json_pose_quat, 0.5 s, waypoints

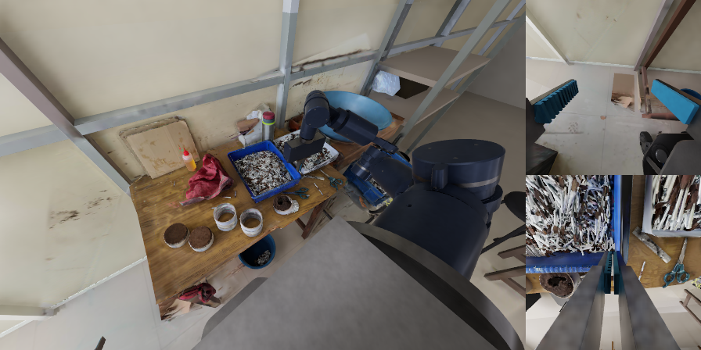R 440 -500 104, 0 0 -100, -21 -98 0, 3. L 414 424 -108, 72 -1 -69, 0 -100 1, 92. Base. Head -38 50. Camera 139 -50 656, 51 -41 -76, -62 -78 1
{"right": {"position": [0.440, -0.500, 0.104], "rotation": [0.001, -0.995, 0.105, 0.000], "gripper": 0.003}, "left": {"position": [0.414, 0.424, -0.108], "rotation": [0.006, 0.920, 0.002, 0.392], "gripper": 0.092}, "base": [0.000, 0.000, 0.000], "head": [-0.663, 0.871]}

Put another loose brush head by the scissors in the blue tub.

{"right": {"position": [0.456, -0.486, 0.083], "gripper": 0.000}}
